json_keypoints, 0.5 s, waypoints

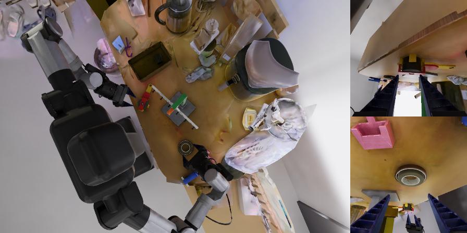R 308 -193 71, -13 49 -86, -93 -35 -6, 80. L 152 188 67, 40 -47 -78, 71 70 -6, 45. Camera 281 -58 1347, 3 5 -100, 90 -44 1
{"right": {"points": [323.8, -252.5, 174.1, 354.8, -175.8, 73.8, 261.1, -211.1, 67.9]}, "left": {"points": [103.7, 244.1, 161.6, 175.1, 210.5, 65.5, 129.0, 164.6, 69.4]}}

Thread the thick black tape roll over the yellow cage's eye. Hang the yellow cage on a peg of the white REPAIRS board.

{"right": {"points": [330.0, -253.8, 166.0, 358.1, -179.3, 63.1, 263.6, -214.2, 61.3]}, "left": {"points": [101.9, 249.6, 153.9, 174.0, 220.8, 56.7, 125.9, 175.4, 56.9]}}
